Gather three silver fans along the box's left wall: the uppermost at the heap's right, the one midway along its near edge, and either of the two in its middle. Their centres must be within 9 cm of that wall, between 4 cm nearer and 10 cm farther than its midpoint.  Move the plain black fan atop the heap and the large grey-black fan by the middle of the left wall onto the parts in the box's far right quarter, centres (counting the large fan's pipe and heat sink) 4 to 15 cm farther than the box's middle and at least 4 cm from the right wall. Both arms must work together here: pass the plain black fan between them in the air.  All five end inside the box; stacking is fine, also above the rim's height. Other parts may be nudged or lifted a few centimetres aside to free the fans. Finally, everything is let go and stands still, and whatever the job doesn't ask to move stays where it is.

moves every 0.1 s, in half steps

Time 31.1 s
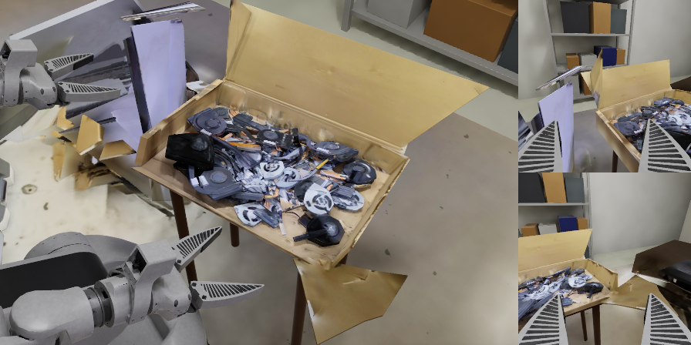C553 R491726377578537550555499416119e346676305 L419725486578535552556498418119e293675382

R496502531494486506500
R490504561488474511500
R495494550493480507500
R497492551493478507500
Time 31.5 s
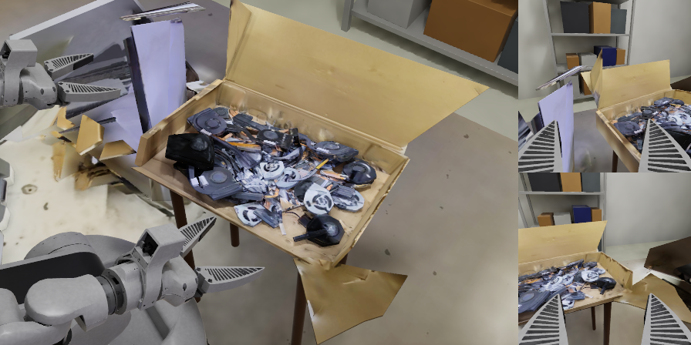C553 R490727385568545557565498424119e354686302 L419725486578535552556498418119e293675382

R493498565488472511500
R497490551491480506500
R500488553492480504500
R493498565488472511500
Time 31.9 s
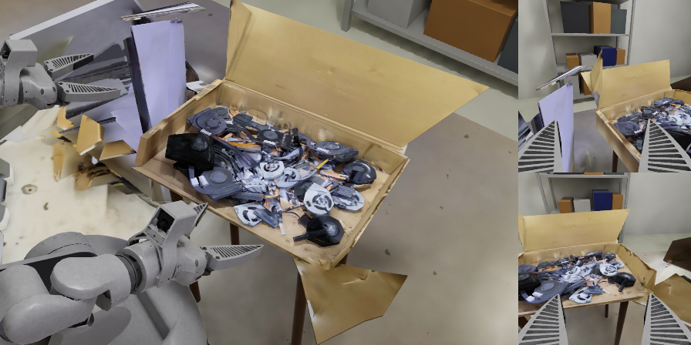C553 R487729395554555564577499436119e373703302 L419725486578535552556498418119e293675382

R502488547492480504500
R510482550493480503500
R494498563493470507500e705514450
R508496539488482507500e718488437
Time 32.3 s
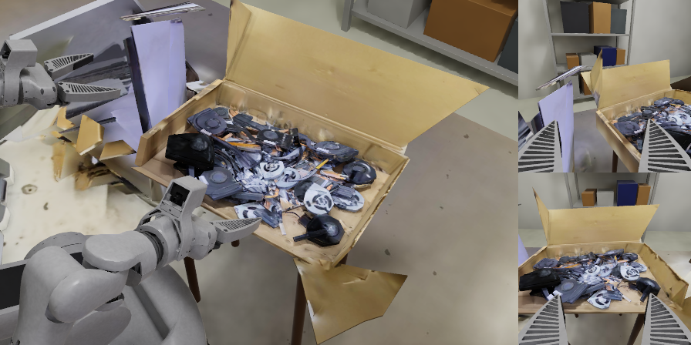C553 R485728406542559569585501448119e401714303 L419725486578535552556498418119e293675382

R510494517488490504500e665472437
R505496532484482509500e711454451
R503496553481470511500e746436478
R513490542483476508500e702436479
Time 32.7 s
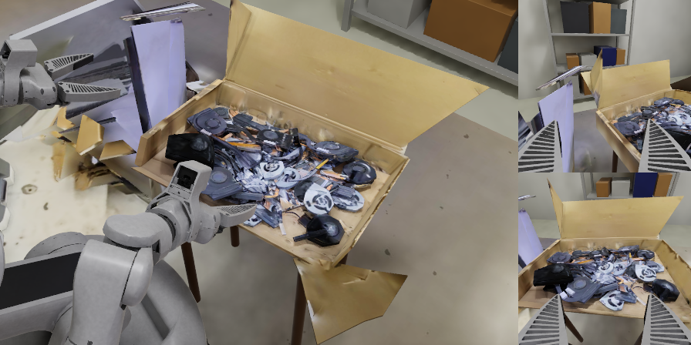C553 R482729413529565570591504458119e426709298 L419725486578535552556498418119e293675382

R516490547480474508500e704414495
R519494558480470508500e692398511
R529492561483470503500
R517490564487470505500
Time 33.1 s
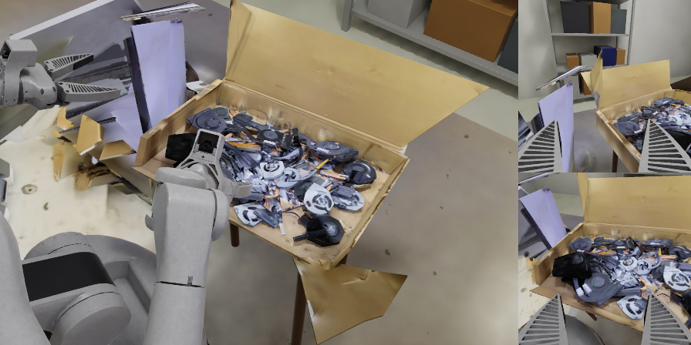C553 R479733425506576565597510479119e459695303 L419725486578535552556498418119e293675382

R510486567488470507500e610440584
R507484572490470508500e597444592
R514488569487482501500
R501494570485492497500
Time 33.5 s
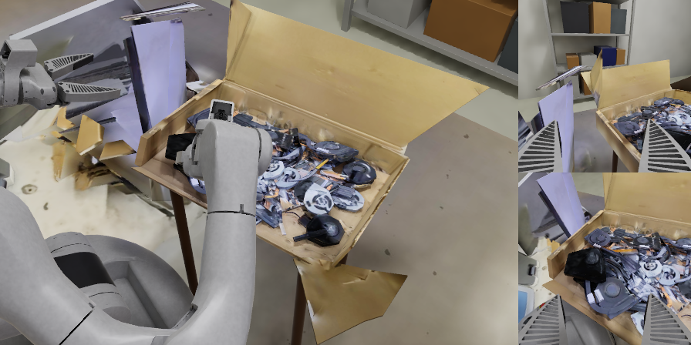C553 R475737436490583555599516494119e476687320 L419725486578535552556498418119e293675382

R484502567486496496500
R479510563486496496500
R485504543492498497500e527466549
R485504540494498498500e525462541
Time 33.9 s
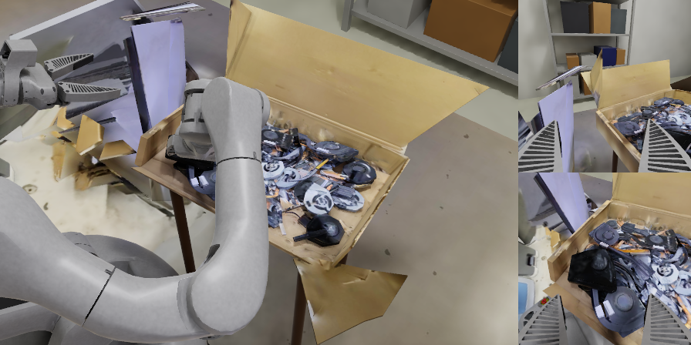C553 R470741445489588546599514495119e482683336 L419725486578535552556498418119e293675382

R484512538491498499500
R482512538491498499500
R487504527e514472529
R488504521496500499500e515466520
